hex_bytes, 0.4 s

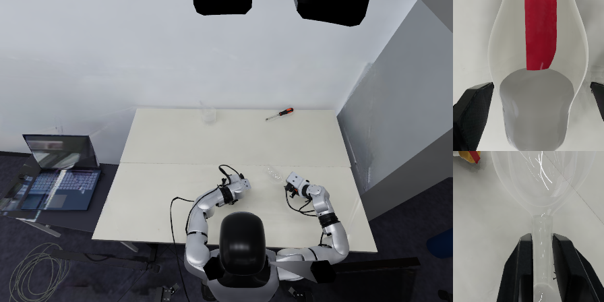R 246 936 467, -51 66 55, 60 -18 78, 13. L -13 1011 460, -14 98 13, 31 17 -94, 80. Camera 1043, -1 82 57, 100 2 0

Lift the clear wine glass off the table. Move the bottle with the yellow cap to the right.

800800800800800800FFF8037FB82B7F4801805AED
